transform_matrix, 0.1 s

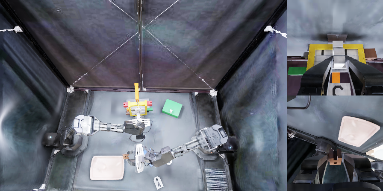R -110 72 176, 17 74 -65, -94 -8 -33, 25. L 173 15 77, 63 5 -78, -8 100 -1, 18. Camera -241 -32 1236, 45 1 -89, 2 -100 0
right matrix: 0.300 -0.939 0.166 -0.110 -0.669 -0.082 0.739 0.072 -0.681 -0.333 -0.653 0.176; gripper: 0.025
left matrix: -0.776 -0.084 0.625 0.173 -0.069 0.996 0.049 0.015 -0.627 -0.005 -0.779 0.077; gripper: 0.018

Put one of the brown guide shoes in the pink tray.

right matrix: 0.139 -0.985 0.102 -0.133 -0.789 -0.048 0.613 0.114 -0.599 -0.166 -0.784 0.122; gripper: 0.015
left matrix: -0.775 -0.085 0.626 0.173 -0.070 0.996 0.048 0.014 -0.628 -0.007 -0.778 0.077; gripper: 0.008
